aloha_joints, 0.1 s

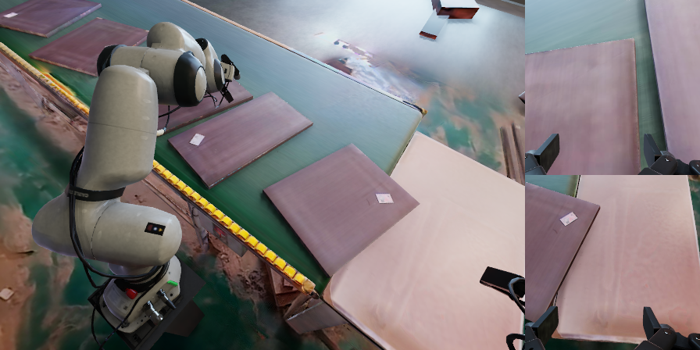R joints 0 -64 -9 -163 -6 128 -6, 353 -348 361, 48 0 -87, 2 -100 1, 89. L joints 30 50 -3 -84 -20 161 64, 739 682 57, 48 9 -87, -25 -94 -24, 89. Camera -3 1 788, 52 28 -81, 59 -80 10
[0.524, 0.873, -0.046, -1.472, -0.350, 2.811, 1.109, 1.00, -0.008, -1.112, -0.150, -2.845, -0.106, 2.238, -0.099, 1.00]

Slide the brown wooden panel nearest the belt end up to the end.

[0.541, 0.889, -0.070, -1.437, -0.366, 2.813, 1.134, 1.00, -0.008, -1.112, -0.150, -2.845, -0.106, 2.238, -0.099, 1.00]
